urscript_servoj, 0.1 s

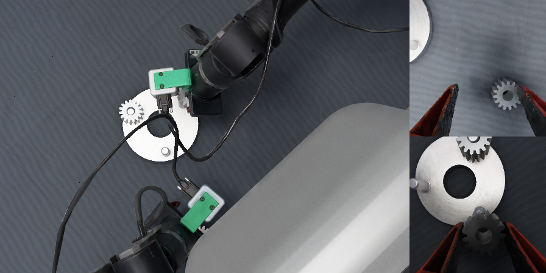R joints 15 147 -55 -41 -76 42, 360 -88 56, 20 26 -94, 78 -62 -1, 42. L joints -2 146 -36 47 84 -21, 208 66 59, 3 -35 -94, -100 -8 -1, 65. Camera 198 42 921, 11 -11 -99, -70 -71 0
servoj([0.2576, 2.5571, -0.9525, -0.7115, -1.3312, 0.7308]) # right
rq_move(136) # right
servoj([-0.0390, 2.5484, -0.6196, 0.8161, 1.4623, -0.3634]) # left
rq_move(72) # left

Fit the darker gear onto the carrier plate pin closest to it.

servoj([0.2605, 2.5582, -0.9510, -0.7181, -1.3270, 0.7318]) # right
rq_move(255) # right
servoj([-0.0025, 2.5324, -0.5850, 0.8452, 1.4831, -0.3512]) # left
rq_move(69) # left
